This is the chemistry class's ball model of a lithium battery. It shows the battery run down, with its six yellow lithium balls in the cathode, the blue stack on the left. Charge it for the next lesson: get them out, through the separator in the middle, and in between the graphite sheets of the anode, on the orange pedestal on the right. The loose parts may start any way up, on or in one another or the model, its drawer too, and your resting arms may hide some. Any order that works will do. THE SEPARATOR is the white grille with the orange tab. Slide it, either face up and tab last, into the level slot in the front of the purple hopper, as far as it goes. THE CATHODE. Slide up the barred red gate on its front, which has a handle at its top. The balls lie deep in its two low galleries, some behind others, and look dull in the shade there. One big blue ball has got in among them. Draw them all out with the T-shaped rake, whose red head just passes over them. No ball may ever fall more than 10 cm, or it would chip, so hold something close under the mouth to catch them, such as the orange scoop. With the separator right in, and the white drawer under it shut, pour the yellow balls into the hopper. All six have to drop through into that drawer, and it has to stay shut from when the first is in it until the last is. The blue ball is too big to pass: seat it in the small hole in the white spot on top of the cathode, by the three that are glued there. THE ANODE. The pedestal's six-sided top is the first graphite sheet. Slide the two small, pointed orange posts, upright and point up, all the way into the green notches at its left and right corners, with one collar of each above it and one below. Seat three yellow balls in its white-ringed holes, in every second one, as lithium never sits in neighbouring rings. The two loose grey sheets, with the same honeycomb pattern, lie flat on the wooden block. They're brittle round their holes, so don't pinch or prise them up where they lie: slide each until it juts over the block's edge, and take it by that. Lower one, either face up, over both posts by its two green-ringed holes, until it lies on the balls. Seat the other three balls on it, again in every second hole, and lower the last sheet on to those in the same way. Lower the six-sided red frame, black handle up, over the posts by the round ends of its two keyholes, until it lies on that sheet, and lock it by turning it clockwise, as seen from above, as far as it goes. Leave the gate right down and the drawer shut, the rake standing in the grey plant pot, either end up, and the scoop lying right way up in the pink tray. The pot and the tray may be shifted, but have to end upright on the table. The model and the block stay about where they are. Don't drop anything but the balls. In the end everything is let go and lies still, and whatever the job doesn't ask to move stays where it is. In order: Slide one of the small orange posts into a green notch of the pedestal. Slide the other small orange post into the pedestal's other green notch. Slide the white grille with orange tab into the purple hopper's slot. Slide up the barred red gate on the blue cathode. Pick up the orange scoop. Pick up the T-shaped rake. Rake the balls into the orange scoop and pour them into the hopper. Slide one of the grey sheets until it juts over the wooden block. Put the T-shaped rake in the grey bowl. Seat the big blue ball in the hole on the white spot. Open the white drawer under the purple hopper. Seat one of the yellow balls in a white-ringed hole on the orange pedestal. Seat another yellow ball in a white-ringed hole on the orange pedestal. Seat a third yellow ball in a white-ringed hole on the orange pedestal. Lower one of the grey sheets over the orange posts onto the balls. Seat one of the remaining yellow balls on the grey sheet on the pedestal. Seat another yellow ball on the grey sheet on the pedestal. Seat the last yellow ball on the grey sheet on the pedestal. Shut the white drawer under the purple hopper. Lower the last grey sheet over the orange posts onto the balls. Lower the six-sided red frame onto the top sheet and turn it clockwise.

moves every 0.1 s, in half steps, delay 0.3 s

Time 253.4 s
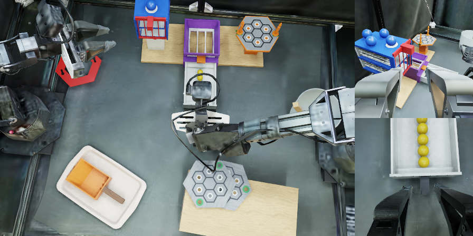C573 R518723326503582557600499497030 L463661351587527541458499591029

hold
hold
hold
hold
